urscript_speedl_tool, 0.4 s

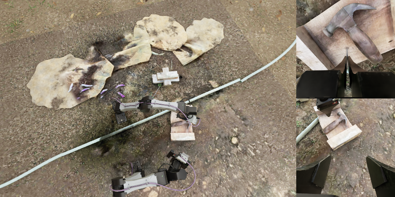R 215 1128 -1, 50 41 76, 84 -3 -53, 86. L 269 1276 287, 28 95 -13, -48 2 -87, 3. Camera 1512, 0 94 33, 100 0 0

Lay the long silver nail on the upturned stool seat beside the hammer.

speedl(in_tool([0.001, 0.000, 0.000, -0.01, 0.01, -0.01]), a=5) # right
rq_move(0) # right
speedl(in_tool([-0.002, 0.001, 0.009, -0.01, -0.02, 0.00]), a=5) # left
rq_move(255) # left
